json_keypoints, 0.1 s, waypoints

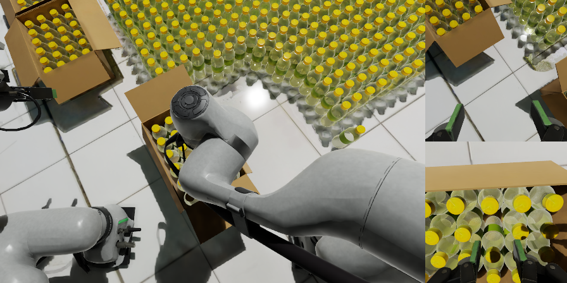R 239 6 233, 1 -1 -100, -88 -48 0, 48. L 349 446 403, 48 1 -88, 1 -100 0, 91. Camera 59 -45 929, 28 4 -96, 1 -100 -4
{"right": {"points": [238.1, 7.2, 352.6, 269.2, 21.9, 232.7, 209.2, -10.7, 232.6]}, "left": {"points": [290.8, 444.7, 507.8, 349.4, 390.1, 402.6, 348.1, 500.9, 402.8]}}

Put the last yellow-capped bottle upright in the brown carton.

{"right": {"points": [241.6, -47.8, 354.4, 276.2, -27.8, 234.4, 206.8, -66.8, 234.3]}}
